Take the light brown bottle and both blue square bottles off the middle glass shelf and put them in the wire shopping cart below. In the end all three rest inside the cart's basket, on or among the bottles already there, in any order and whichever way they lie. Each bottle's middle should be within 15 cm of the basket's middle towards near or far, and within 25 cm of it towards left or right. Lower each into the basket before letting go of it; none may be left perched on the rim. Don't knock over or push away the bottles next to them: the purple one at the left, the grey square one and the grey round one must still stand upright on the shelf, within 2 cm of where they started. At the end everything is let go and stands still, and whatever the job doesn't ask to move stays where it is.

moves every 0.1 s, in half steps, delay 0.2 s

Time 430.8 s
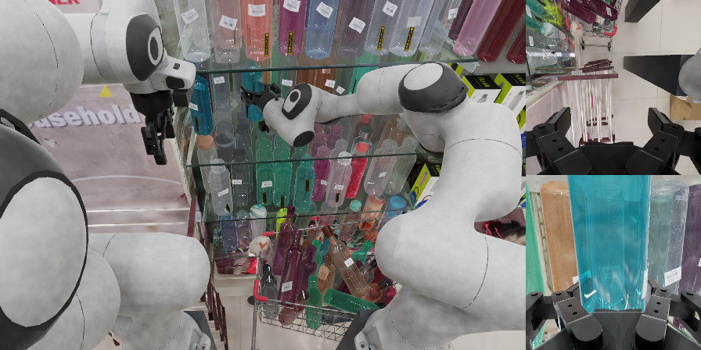C547 R487661507452501588412499452058e585601384 L444626383501600494500494400085e446536270

R500496502
hold
R496502501
R496502503
R496502503
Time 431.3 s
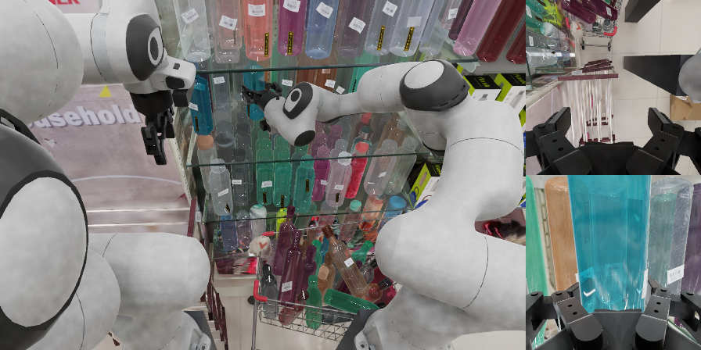C547 R488660507453501588412500453058e585600384 L444626383501600494500494400085e446536270

R496500503
R496500503
R496500503
R496500503
hold
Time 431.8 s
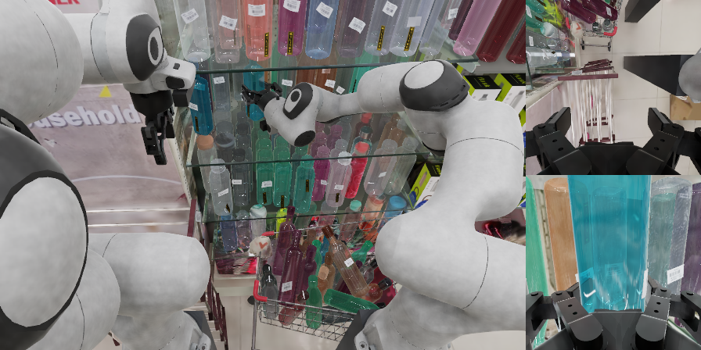C547 R488660507453501588412500453058e585600384 L444626383501600494500494400085e446536270

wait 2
R501502504
R501500504
R502496502
R504492497
R512486482
R520482467
R536480437e576470476
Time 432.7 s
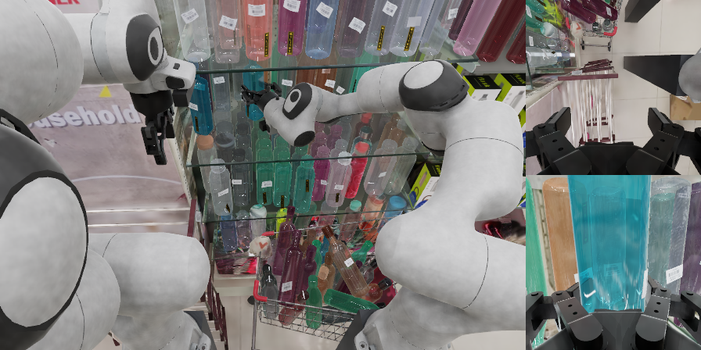C547 R488660507453500588412499453058e586599384 L444626383501600494500494400085e446536270

R550480407e602462464
R568484374497494496490
R581486350497490494490
R588484327497482492490
R588480313499474490490
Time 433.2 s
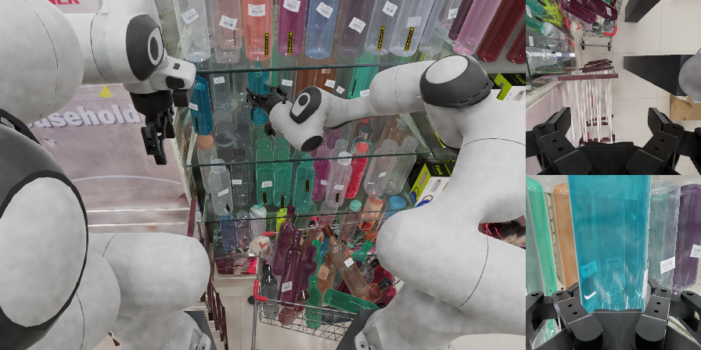C547 R493659498452501588412498452058e595595380 L444626383501600494500494400085e446536270

R587474303499468490490
R585474299497466492490
R582474298495464493490
R581474300495464491490
R582480308492466489490
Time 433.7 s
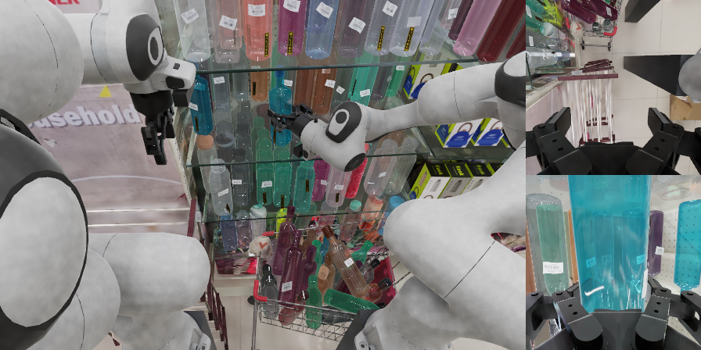C547 R511660468441507580420499441058e619585365 L444626383501600494500494400085e446536270

R583486316492468487490
R591508335486476484490
R598528354481482478490
R607556379476490471490
R612574401471496465490
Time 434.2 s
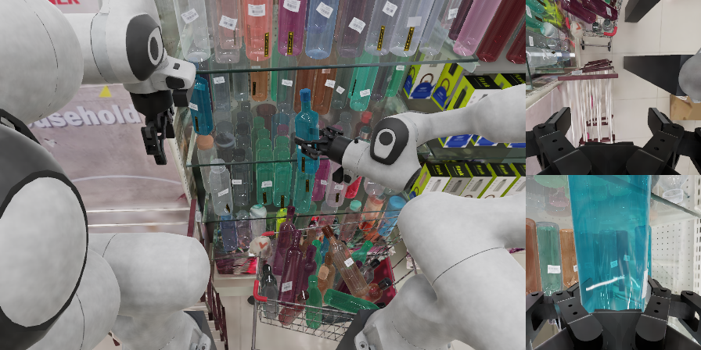C547 R529663438429518568430496428058e635576342 L444626383501600494500494400085e446536270

R616586414468498460490
R617594422466500458490
R619600426464500458490
R622602428464500458490
R624604431464502458490
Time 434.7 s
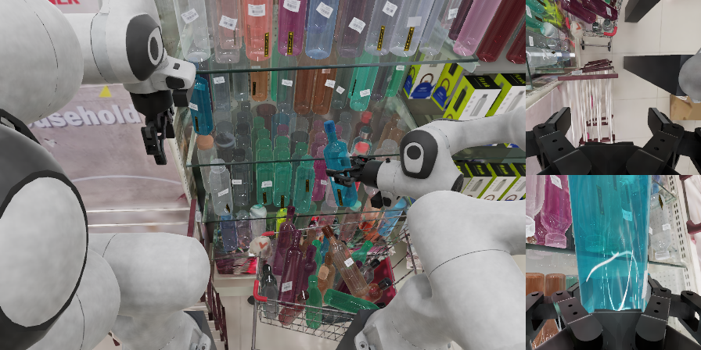C547 R553681421437547562428494431058e636569329 L444626383501600494500494400085e446536270

R625606437462502457490
R622608444462502457490
R618606448462500457490
R603614458462498457490
R590624464462498459490
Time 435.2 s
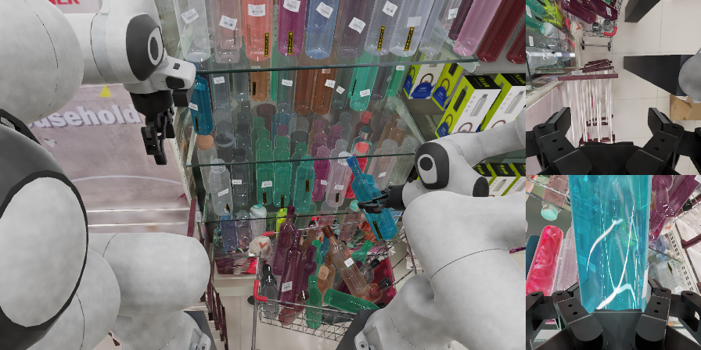C547 R580703407456575549422494438058e630564335 L444626383501600494500494400085e446536270

R563644474463498461490
R542662480461496463490
R519680487461496465490
R503702490462494469490
R500722482460494471490
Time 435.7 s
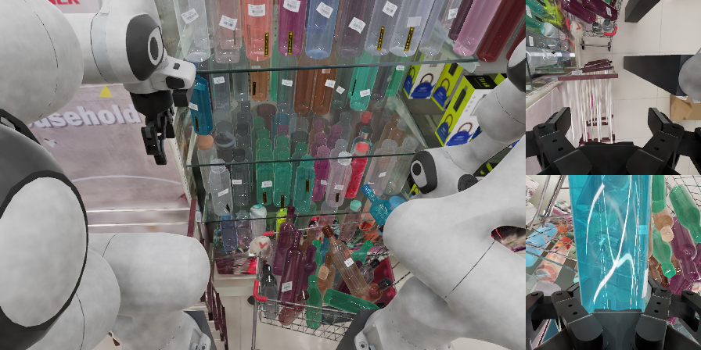C547 R599726401481593531416501445058e614569358 L444626383501600494500494400085e446536270

R504734469458496473490
R509732460459498477490
R513722458463500481490e430740552
R509698460470502486490e455716524
R505672461477500491490
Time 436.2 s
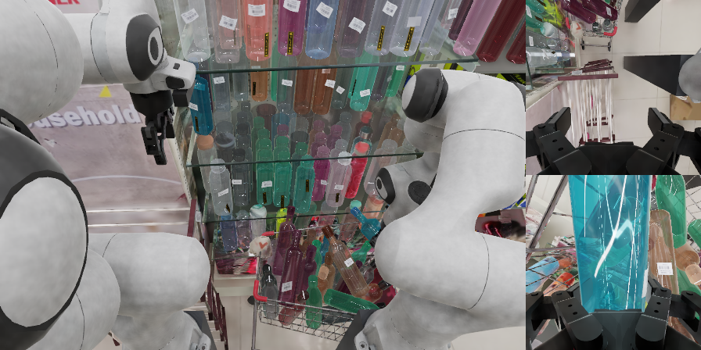C547 R601758403499599514416507446058e592595381 L444626383501600494500494400085e446536270

R501642464483496494490
R500618466487496496490
R498594470490496497490
R496578470490496499490
R492562471490496499490
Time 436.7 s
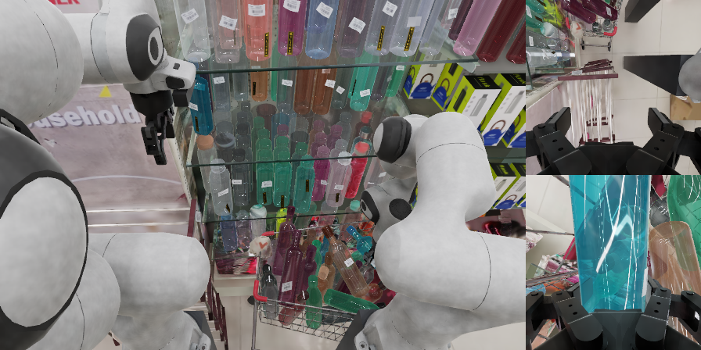C547 R603783402504600507416508447058e587622383 L444626383501600494500494400085e446536270

R488550471490498501490
R486540472490498503490
R484534472490498503490
R482530472492498503490
R482528470492500503490
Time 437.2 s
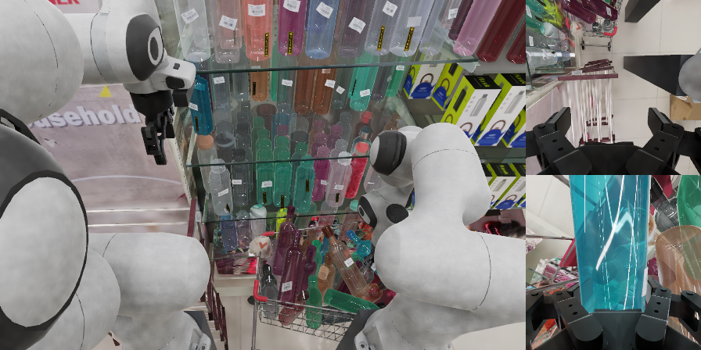C547 R604788402506600506416509446058e586630382 L444626383501600494500494400085e446536270

R482526470493500505490
R482526470493500505490
R484524472494498503490
R491520475494498503490
R497512480
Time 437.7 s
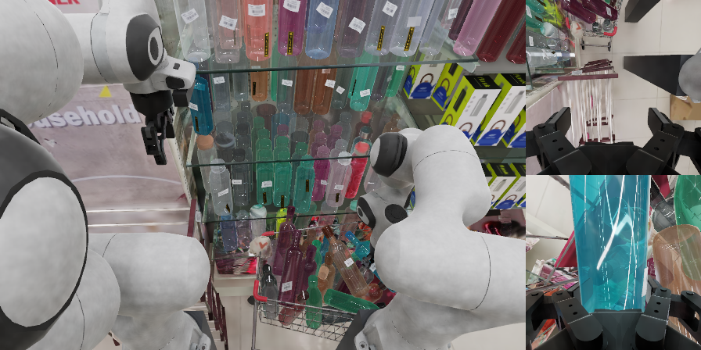C547 R603790401505600505416507446058e587632381 L444626383501600494500494400085e446536270

R499504490
R499500496
R499500496
R497500496
R497500496
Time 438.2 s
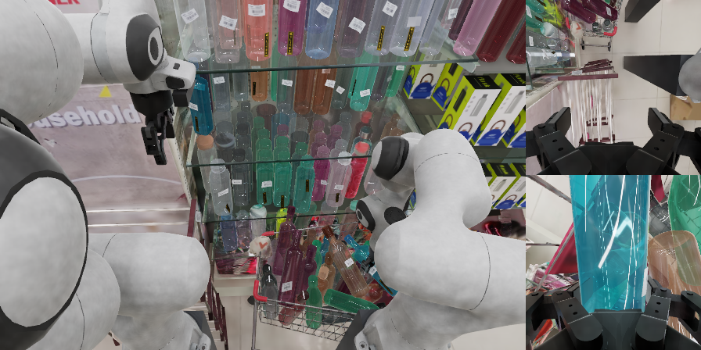C547 R602792399505600503416505446058e588634381 L444626383501600494500494400085e446536270

R497500496
R497500496
R497500496
R497500496
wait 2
R498500498500500500527
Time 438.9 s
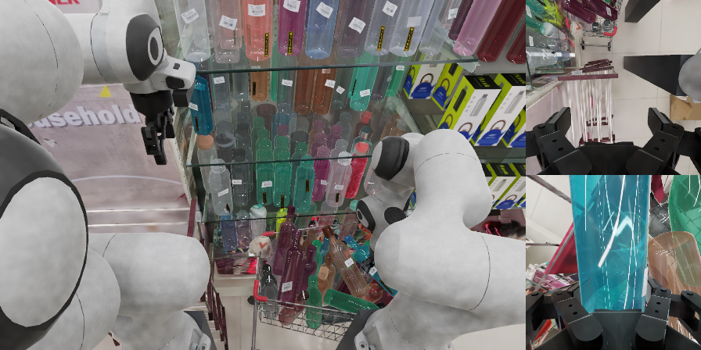C547 R602792399505600503417505445058e588634380 L444626383501600494500494400085e446536270

R498500498500500500527
R498500498500500500527
R498498498500500500519
R501496504502500500507
R501494508
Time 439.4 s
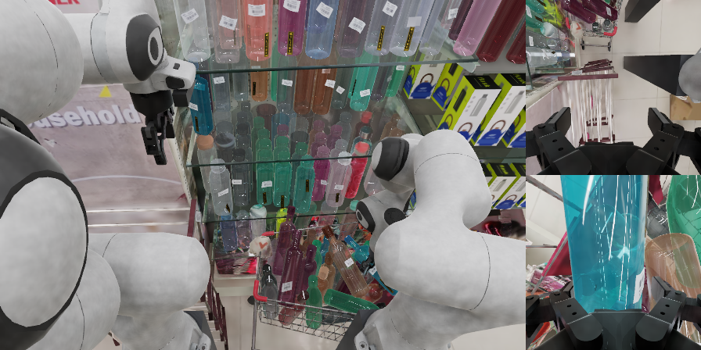C547 R602793397504600502417505445082e588634380 L444626383501600494500494400085e446536270

R501492510
R501492510
R503492508
R503492508
R503492506
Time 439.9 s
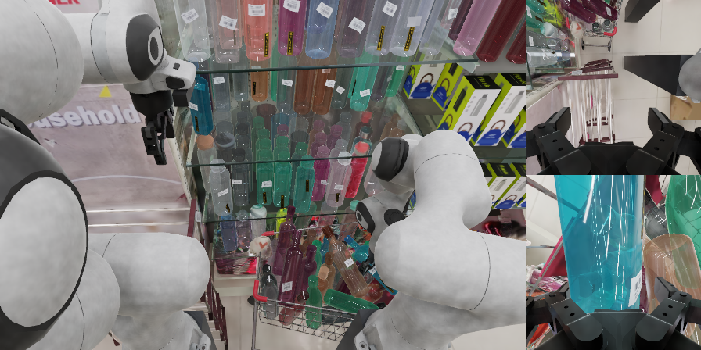C547 R602793397504600502417505445085e588635380 L444626383501600494500494400085e446536270

R502494502
R500486498
R499480494
R497456494
R496436497
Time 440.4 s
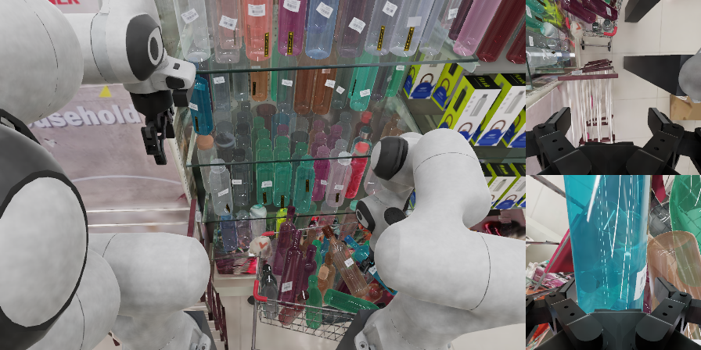C547 R602792399505600503417506444085e587633381 L444626383501600494500494400085e446536270

R488402500505500505500
R480374503507498509500
R468342504515496518500
R460320505521492523500
R453304508526490531500
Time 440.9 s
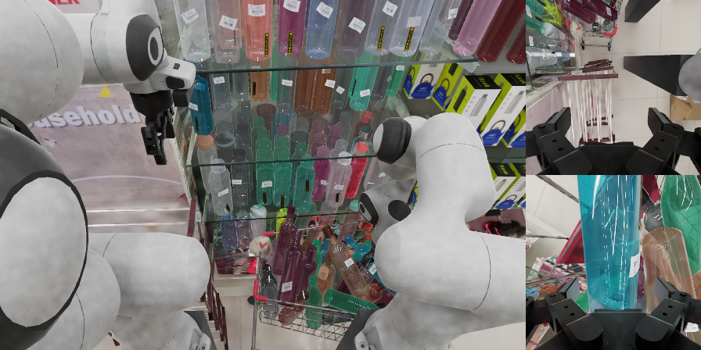C547 R601780399503600505417505445085e588619383 L444626383501600494500494400085e446536270

R449296509531490536500
R451292510533488538500
R455294514537486537500
R456298516537486537500
R452302518539484535500
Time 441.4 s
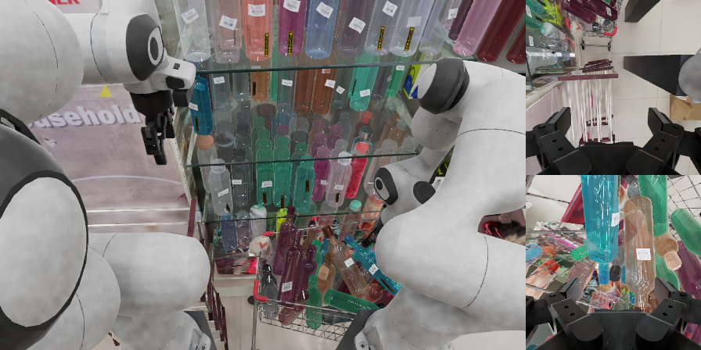C547 R592746402485597520419499441085e599585375 L444626383501600494500494400085e446536270

R437316526539486537500e573380349
R424328534539488537500e543396365
R399346544539488537500
R382356552539486537500
R373366559539484537500
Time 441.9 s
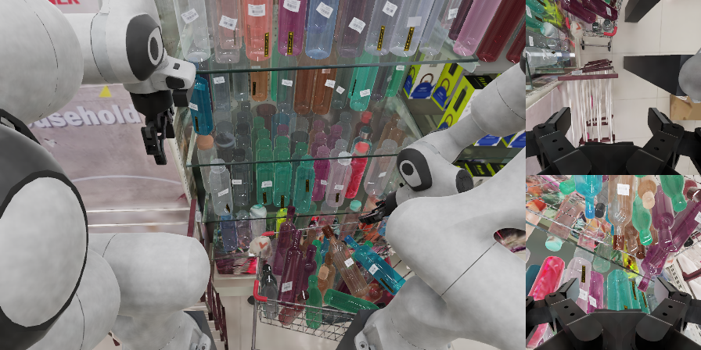C547 R579712407460583540425495434085e616561351 L444626383501600494500494400085e446536270

R371370565539484537500
R376372569539486537500
R380372572541486539500
R383372574541488539500
R383370576541488539500
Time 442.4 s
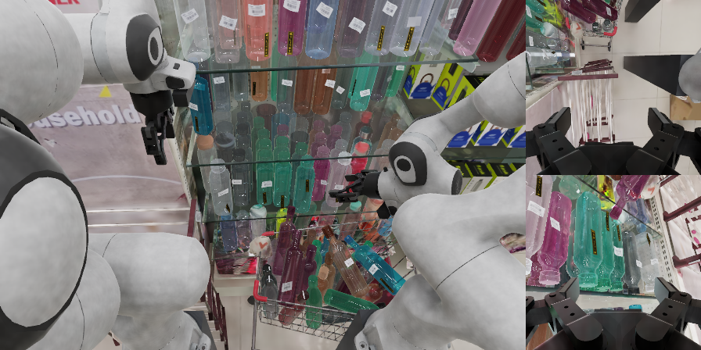C547 R551689415437557552433494426085e614552342 L444626383501600494500494400085e446536270

R381376580541490537500
R376382587541492537500e540552529
R370408598536500532500e540576559
R361430611532508528500
R351460626525516523500
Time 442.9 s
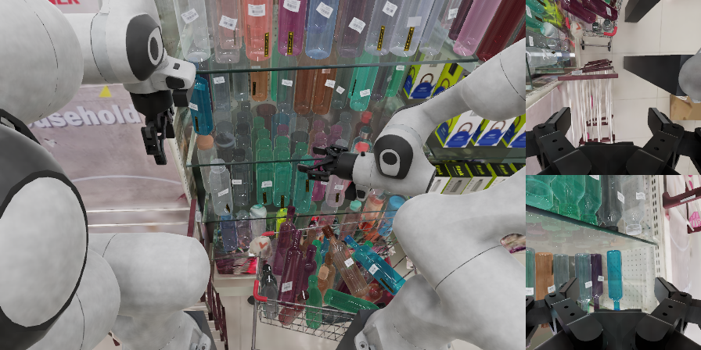C547 R525667423421528555442496419085e612552344 L444626383501600494500494400085e446536270

R342482634521520519500
R341502638516522516500
R343514640512524513500
R345520641512526513500
R347520643509528511500
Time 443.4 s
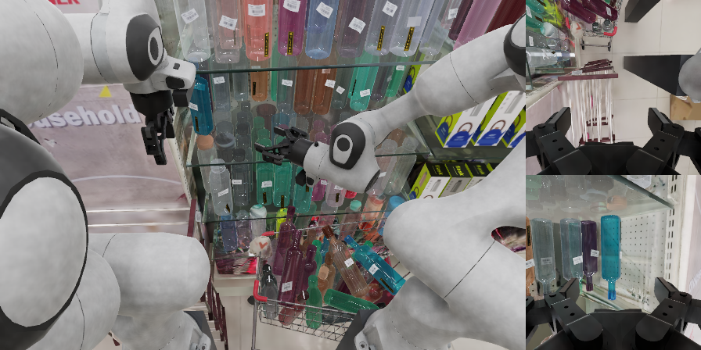C547 R495660437423510563436500423085e606564361 L444626383501600494500494400085e446536270

R361520643509526511500
R373520642507524509500
R403516634505520507500
R428514626503518506500e450612547
R462512608503514504500e476596533
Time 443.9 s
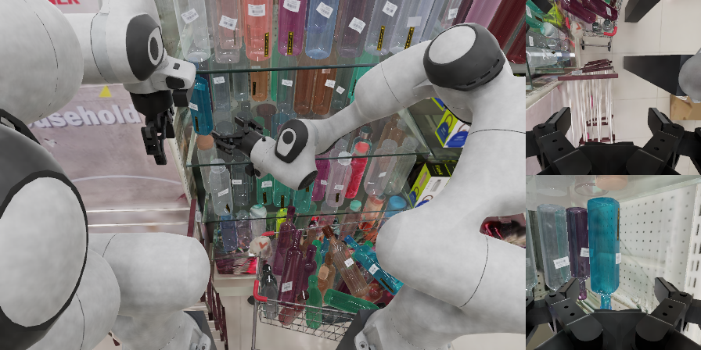C547 R464662453430503572428501430085e588579378 L444626383501600494500494400085e446536270

R486512593500512502500
R504512574498510502500
R512506561496508501500
R511502551498506500500
R510498547
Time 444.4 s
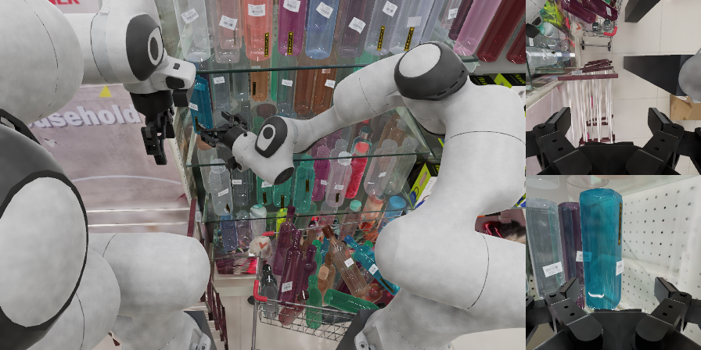C547 R455663462434500575425501434085e580589383 L444626383501600494500494400085e446536270

R510496545
R510498545
R512498543498506502500
R513500535498506502500
R513502522
